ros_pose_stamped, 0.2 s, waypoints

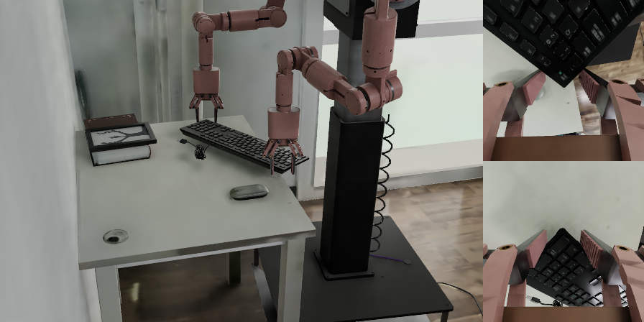R 449 -236 53, 1 -1 -100, -99 14 -1, 52. L 268 152 51, -1 2 -100, -99 13 1, 52. Base. Head 0 52. Camera 620 1662 867, -14 -88 -45, -99 15 0
right_pose: {position: {x: 0.4492, y: -0.2356, z: 0.0533}, orientation: {x: -0.656, y: 0.755, z: -0.008, w: 0.002}}
right_gripper: {position: 0.0521}
left_pose: {position: {x: 0.2678, y: 0.1523, z: 0.0506}, orientation: {x: -0.660, y: 0.751, z: 0.010, w: 0.006}}
left_gripper: {position: 0.0522}
base: {forward: 0.0000, left: 0.0000, turn_left: 0.000}
head: {pan: 0.000, tilt: 0.901}

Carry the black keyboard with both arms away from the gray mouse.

right_gripper: {position: 0.0437}
left_pose: {position: {x: 0.2678, y: 0.1522, z: 0.0507}, orientation: {x: -0.660, y: 0.751, z: 0.010, w: 0.006}}
left_gripper: {position: 0.0437}
base: {forward: 0.0032, left: -0.0040, turn_left: -0.020}
head: {pan: 0.000, tilt: 0.900}
